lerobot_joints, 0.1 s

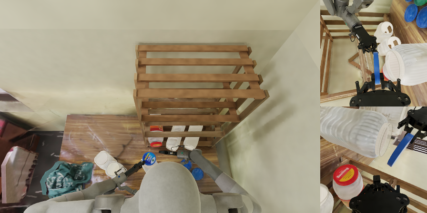R joints 6 36 -43 -96 -87 -37 -1, 326 22 252, 22 86 -47, -14 50 86, 0. L joints -5 73 77 -106 52 3 40, 247 137 285, 59 -77 -23, -18 15 -97, 12. Camera 43 40 1412, 49 -1 -87, -1 -100 1
{"right_j1.pos": 5.9, "right_j2.pos": 35.9, "right_j3.pos": -42.8, "right_j4.pos": -95.5, "right_j5.pos": -87.0, "right_j6.pos": -37.3, "right_j7.pos": -0.7, "right_grip.pos": 0, "left_j1.pos": -4.8, "left_j2.pos": 72.7, "left_j3.pos": 77.0, "left_j4.pos": -106.4, "left_j5.pos": 52.2, "left_j6.pos": 2.6, "left_j7.pos": 39.5, "left_grip.pos": 17}

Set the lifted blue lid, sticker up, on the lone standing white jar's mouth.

{"right_j1.pos": 6.6, "right_j2.pos": 34.9, "right_j3.pos": -43.1, "right_j4.pos": -95.0, "right_j5.pos": -86.8, "right_j6.pos": -37.7, "right_j7.pos": 0.0, "right_grip.pos": 0, "left_j1.pos": -4.5, "left_j2.pos": 72.7, "left_j3.pos": 77.2, "left_j4.pos": -105.5, "left_j5.pos": 54.6, "left_j6.pos": 4.5, "left_j7.pos": 40.6, "left_grip.pos": 0}
